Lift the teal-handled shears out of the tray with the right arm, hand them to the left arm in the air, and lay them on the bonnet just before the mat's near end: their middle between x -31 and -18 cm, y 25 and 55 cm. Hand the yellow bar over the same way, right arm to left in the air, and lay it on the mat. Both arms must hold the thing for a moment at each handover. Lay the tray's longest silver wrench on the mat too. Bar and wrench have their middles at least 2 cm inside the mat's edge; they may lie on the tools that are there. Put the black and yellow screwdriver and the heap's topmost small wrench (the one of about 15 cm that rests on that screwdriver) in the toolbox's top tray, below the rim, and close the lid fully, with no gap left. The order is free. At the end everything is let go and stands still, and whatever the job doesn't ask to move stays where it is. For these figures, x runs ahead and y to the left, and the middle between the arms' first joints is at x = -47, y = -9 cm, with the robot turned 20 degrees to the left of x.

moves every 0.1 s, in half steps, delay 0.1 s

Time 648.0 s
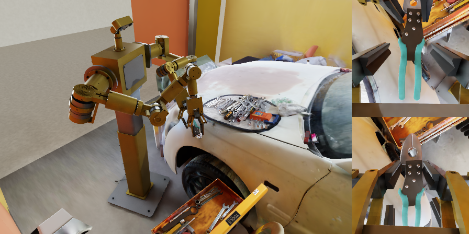C534 R533696489514598483402511482041e474643474 L529695505539582457408531474075e527626602

L515524495
L507512497500500500460
L502504501500500500460
L500502500500500500460
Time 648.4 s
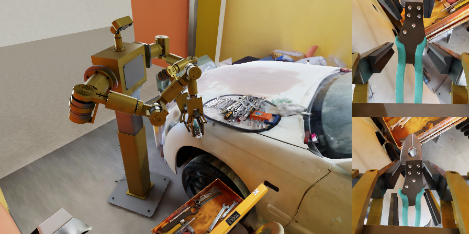C534 R533696489514598483402511482041e474643474 L530699504539581456408531475060e528627603

L500502500500500500460
L500500500500500500460
L500500500500500500460
hold
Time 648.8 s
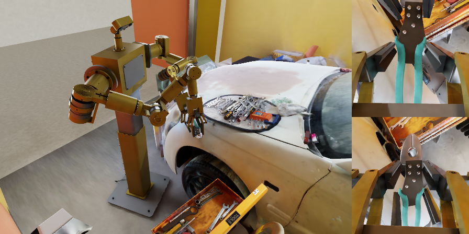C534 R533696489515597483402511482041e474643474 L530699504539581456408531474056e528627603

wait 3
R500500500498500499519
R500500500500500500519
R500500500500498500518
R500500500500500500505
hold
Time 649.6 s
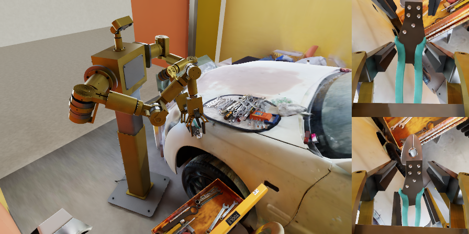C534 R533696489515597483402512482058e474642474 L530700504539581456408531475056e528628603

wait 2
R499486502
R497472505
R495454504500496500500
R492440502
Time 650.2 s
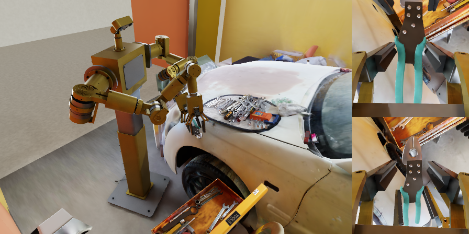C534 R533692489515597483402512481058e475640474 L530700504539581456408531475056e528628604

R491462485499484502494 L503498514500502500490
R491488469499474502494e510502447 L505496527503504499490
R488518440500462504485e508528413 L516490557504510500490
R484534417497448508489 L522484582504516500490
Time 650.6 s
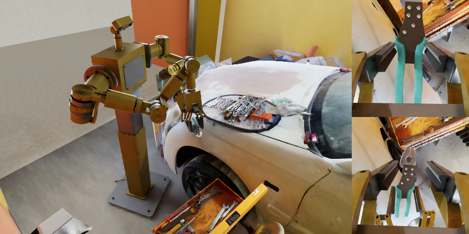C534 R530687487516598486407510465051e476638467 L530700509538582456407531478056e532627608

R481544406496444510481 L534480607506520499490
R480544405497442508488 L536478622508522498490
R477548401499442509486 L542476628507522500490
R477552398498444511494 L540474627507522500490
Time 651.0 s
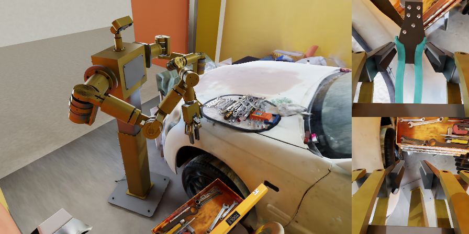C534 R526695470515599492432504427029e474646446 L535696531531584455405532496056e545627627

R474560399496444510500e461522378 L541474630507520500490
R472566398496442510500e451518379 L540474627507520500490e531518635
R469578388496444510500 L542478628507520500490e505604605
R467590392498446511500 L535488628506520502490
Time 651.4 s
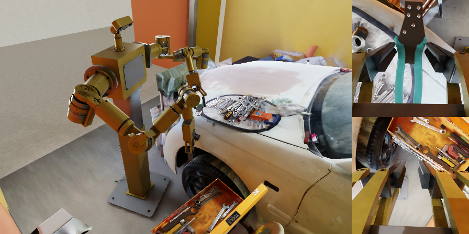C534 R521707451511599497472500404024e466652423 L544690558524586456407534515056e553630652

R465600395498448511500 L519506623506520506490
R466602400498452511500 L516512621506522506490
R464606407496456510500 L518518622507524504490
R462608410496456510500 L525520625508522503490
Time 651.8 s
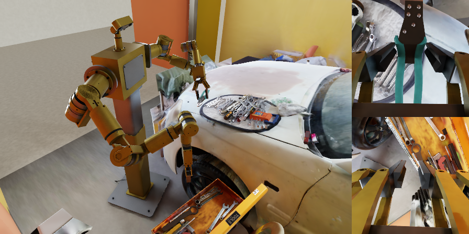C534 R515727432506600499514498401024e453657407 L549690584516589457412532534056e548655666

R462610410498456511500 L530526628509520501490
R464608411499458509500 L534530630509520501490
R464606418499460509500 L530530621509516501490
R465604421499462509500 L527530611507514500490
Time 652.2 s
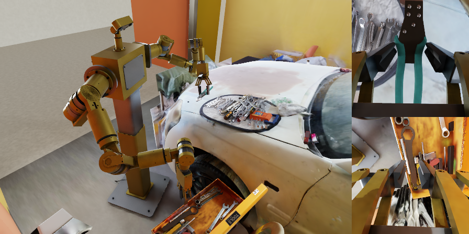C534 R509749414501600499548498412024e444661400 L555695609509592461420530552056e543660688

R473594445498476506500 L518530577504510500490
R480584468500488504500 L510532551503502502490e473518535
R489578488501492503500 L504532528e477522518
R492578495 L501532517502502501490
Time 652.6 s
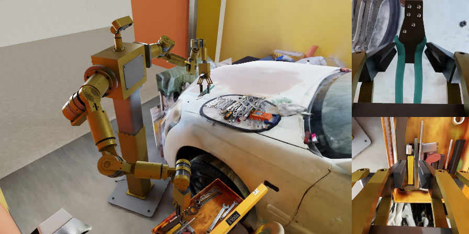C534 R505767404498600498562500422024e440665400 L559701624506593463423528558056e536662701

R493562503 L500534512
R495544504 L499534509
R498520503 L499530509
R499506502 L499526509
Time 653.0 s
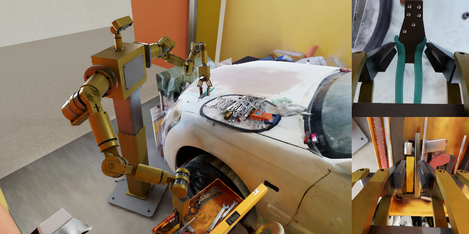C534 R504779403497600498563500422024e441669404 L559707626505593463424528559056e532665704

L498516506
L498506503
hold
hold
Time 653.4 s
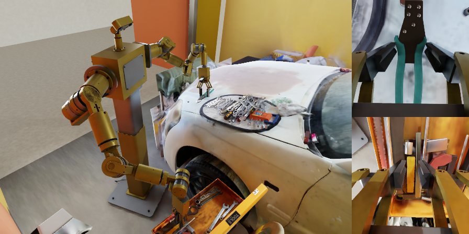C534 R504779403497600498563500422024e441669404 L558710626505593463424527559056e530666705

hold
R497510501 L498500499500500500520
R496520502497500501500 L500500500500500500520
R495522504 L500500500500500500519
R497518505 L498500499500500500505
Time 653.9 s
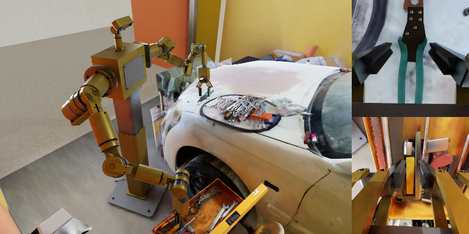C534 R504781403497600497563499422024e441670405 L559710626505593463424527559072e530666705

R497514501 L500484504
R497510501 L499470509
R499508502 L500442514
R500508500 L502420520
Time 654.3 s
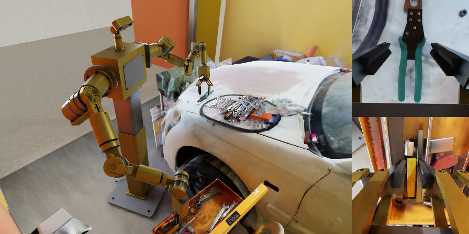C534 R504784404497600497563500422024e441671406 L558706628504593464424527559074e532664705

L507428516
L506448509
L504474505
L504490500
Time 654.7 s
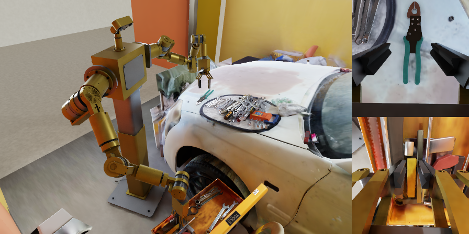C534 R504784404497600497562500422024e441671406 L558694631505593463424527559074e537658704

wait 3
R500504500
R500506500
R500506500
R500506500
R500506500
R500506500
R500506500
R500506500
R500506500
R502506501
R500506500
R500506500
R500506500
R500500500500500500500
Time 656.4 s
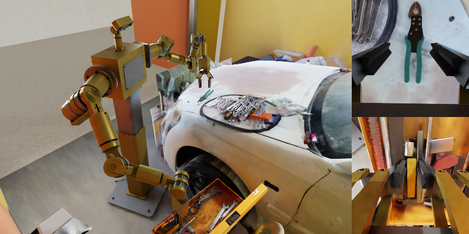C534 R504784404497600497562500422024e441671406 L558693631506593463424528559074e537657704

R500500500500500500500
R501502498
R499496502
R501490503
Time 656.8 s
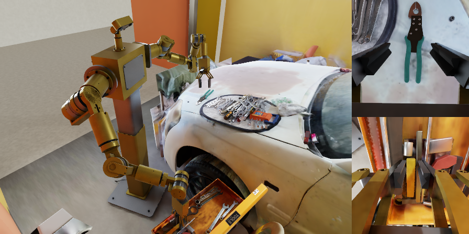C534 R504784404498600497562499422024e441671406 L558693631506593463424528559074e537657704

R501490503
R501496498
hold
hold
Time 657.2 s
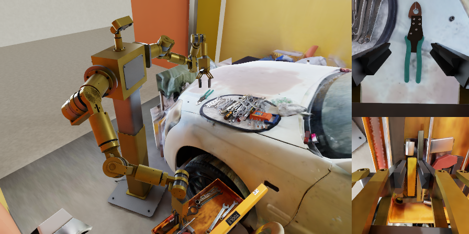C534 R503783404497600497563499422024e440671405 L558693631506593463424528559074e537657704

R500502500
R500506500
R500504500
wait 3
R500502500
R502506501
R502506501
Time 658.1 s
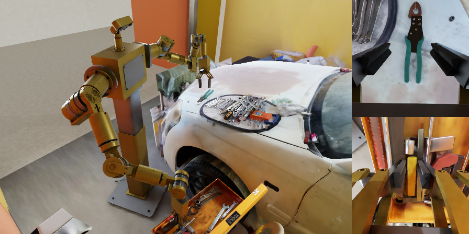C534 R503783404497600497563499422024e440671405 L558693631506593463424528559074e537657704

R501506503
hold
hold
hold
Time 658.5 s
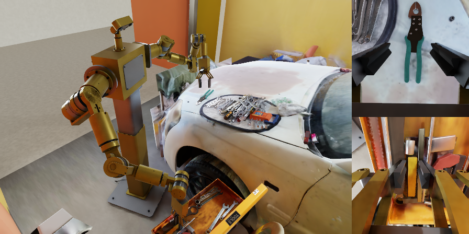C534 R503784404497600497563500422024e441671406 L558693631506593463424528559074e537657704

hold
R501500498500500500495
R501500498500500500495
R502500501500500500491
R501500503500500500491
R502502501500500500492
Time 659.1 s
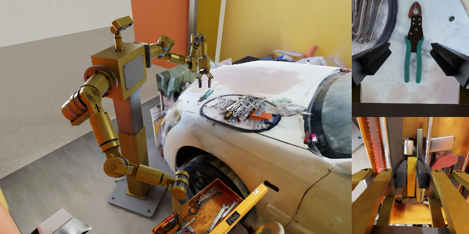C534 R503784403497600496563499422017e441671406 L558693631506593463424528559074e537657704

R500502500500500500492
R499500502500500500495
R499500502500498500495
R500500500500500500505
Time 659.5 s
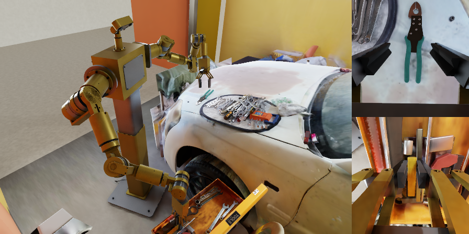C534 R503784403497600496562499422017e441671406 L558693631506593463424528559074e537657704

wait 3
R499492502 L500498488499498502500
R499480502 L499494478499496502500
R505456503 L498488454498494499487
R507438504 L498482435497492498487
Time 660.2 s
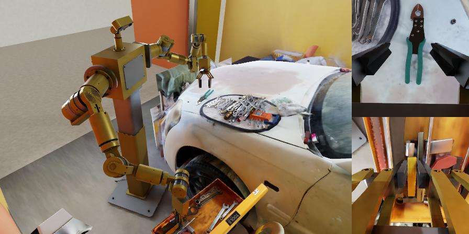C534 R503781405497600497563500422017e441670405 L558693628506593463422527556072e539656701

R512426507 L497476415496490500477
R512420510501502498500 L497474404497486501486
R520416532501512498500 L494470392496486500485
R524416548501522498500 L493468387494486498493
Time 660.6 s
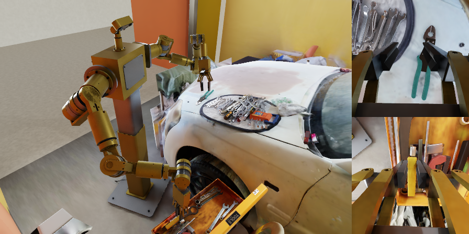C534 R505766407496600498560500420017e442666402 L558689611509592462415527546046e546654687

R531418571504526498500 L488468388496484500500
R533420580505530496500 L483470388496484500500
R534420585505532496500 L476470388493480500500
R532422584506532499500 L468472390493476500500
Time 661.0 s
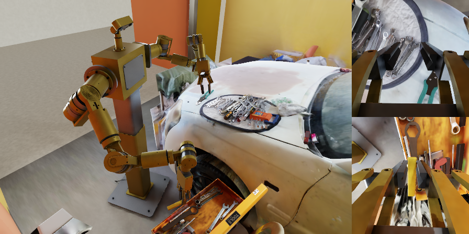C534 R509750421497600501541502409017e448662405 L555683589515591461409528532040e551649666

R534422588507530497500 L461472393493474500500e493476375
R534420588505530496500 L453472395493474500500e484476372
R533420587505530496500 L442474397492472502500
R534418588507530497500 L438476400492468502500
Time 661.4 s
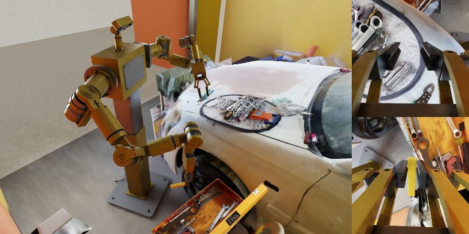C534 R515734439498600505517505402017e456659413 L548677567522589460404528508040e549644642

R533420587506532499500 L434476402493466500500
R532420589507532497500 L432478405493466500500
R531420590507532497500 L432476405493466500500
R532420589506532499500 L432476405492466502500
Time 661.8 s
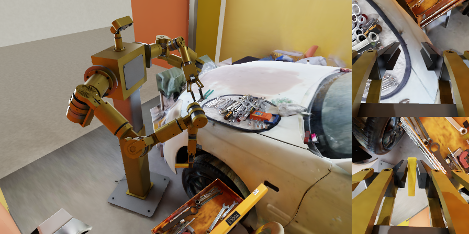C534 R521718456501600509491509401017e465654423 L536673548532587462406525478040e539636618

R533424594507536497500 L435478412492468502500e436438417
R534428597507540497500 L440482419493470500500e437432432
R534436597507542497500 L460486432495474497500
R534440600507544497500 L466496441496480500500
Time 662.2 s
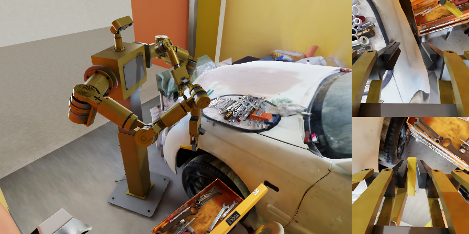C534 R528703474505599512461513409017e473646437 L525669531540585467414522454040e527625602

R534448600508546498500 L482514453497486501500e471470479
R534452600508546498500 L496526465498490499500e488476493
R531458590508544498500 L519534477499494497500
R527460585507540497500 L523542482
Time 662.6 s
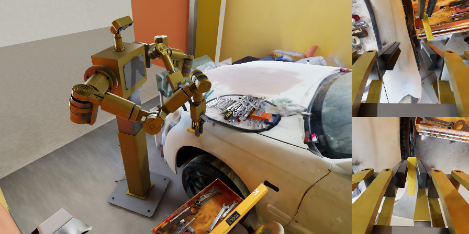C534 R535694492511598514431517430017e477640453 L521672521543585468419521445040e520621597

R518472561504528498500 L519538488
R511482542504514498500 L514530492e512492510
R505492518503506499500 L508516498e511484509
R501496506 L511500502
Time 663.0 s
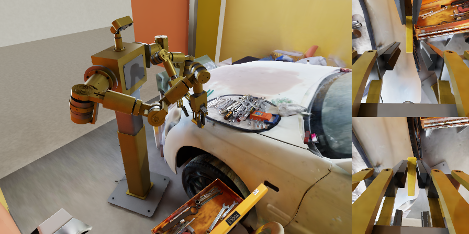C534 R538689503515598514420520444017e478635462 L524680518543585469419520445040e521622598

hold
hold
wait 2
L508512495
L515524491498500499500
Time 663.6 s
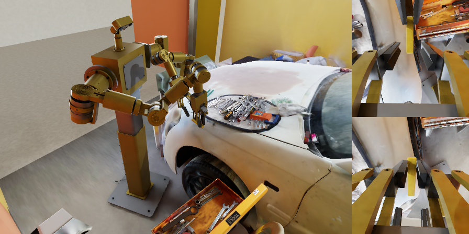C534 R539688503515598515420520444017e478635462 L525680518543585469419521445040e522622598

L524540489
L527550487497500498500e516516515
L523544491e514508511
L522530495
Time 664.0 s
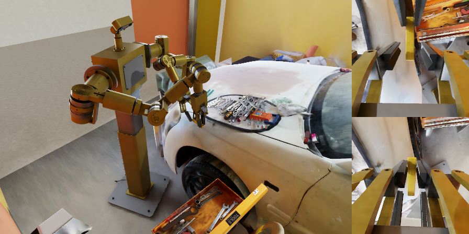C534 R539688503515598515420520444017e478635462 L529687515544583467419520444040e524625600

L509516496500500500460
L503506499500500500460
L502502501500500500473
L500500500500500500484
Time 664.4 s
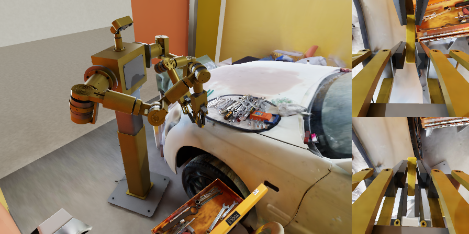C534 R539688503515598515420521444017e478635462 L531690515544583466419520444017e525626601

L500500500502500501484
L500502500502500501484
hold
hold
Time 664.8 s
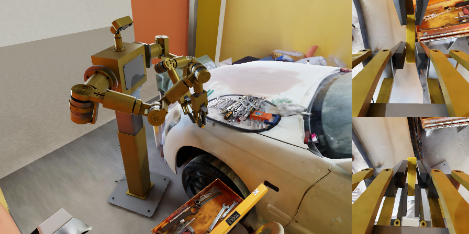C534 R539688503515598514419521444017e478635462 L531690514544583466419521445017e525626601

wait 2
R500500500500500500518
R500500500500500500518
R498502499500500500513
hold
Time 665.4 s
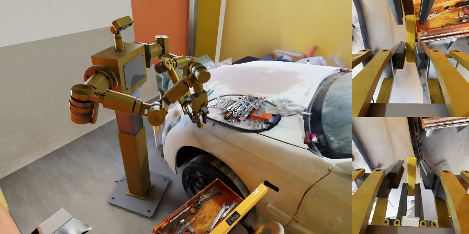C534 R539688503515598515420521444032e478635462 L531690514544583467419520444017e525626601

hold
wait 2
R498486499
R497472498
R496454491
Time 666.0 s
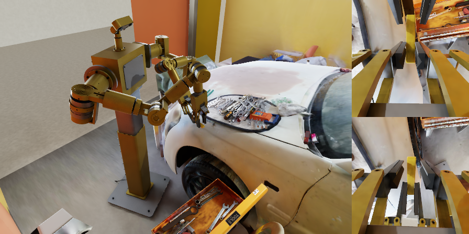C534 R539687503515598514420521444033e478634462 L531690514544583467419520444017e525626601

R492444486498498499500
R489464469496492495500 Le503482502
R486490455494488494500 Le503480502
R480526426493480493500 L514492511497498498490
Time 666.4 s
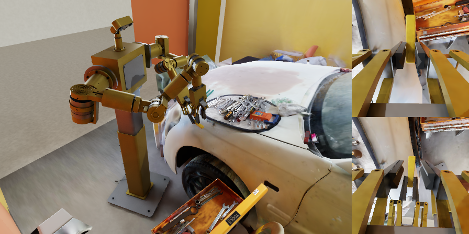C534 R536678499516598514423521440033e478631459 L531691515544584467419520444017e526625601

R474546406490472489500 L517498522
R468564385487472487500 L538498545494496501490
R466568382487470487500 L554496565492492502490
R466572377487468487500e447568370 L567496578491492504490
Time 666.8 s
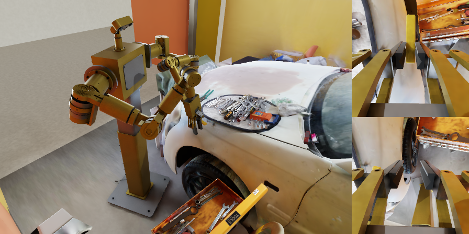C534 R531687481522597511440523424033e474644442 L537689521545582465421519442017e532626608

R467572375487470487500e435558367 L569498581489492503490
R471576373484472488500 L570498584489490503490
R477582379486472489500 L569500586491490504490
R482588382486474491500 L562512577492492505490
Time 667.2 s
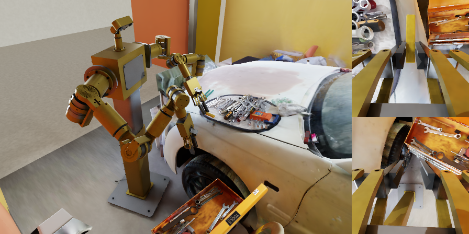C534 R525701458530595509463520409033e461656417 L551687536547579461424513436017e544631625

R484594383488476493500 L556524568493494503490
R489598389488478493500 L544540558
R493602391488480493500 L535552550e507554564
R497606399490480494500 L520550536e498554544
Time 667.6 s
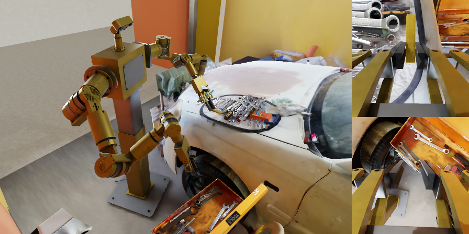C534 R525719437537593508485514402033e441664400 L562691549548577459426510433017e550637642

R500610403492482495500 L507546523
R502610407492482495500 L498534511
R502610407490482496500 L495526504
R501608408492482497500 L493516500
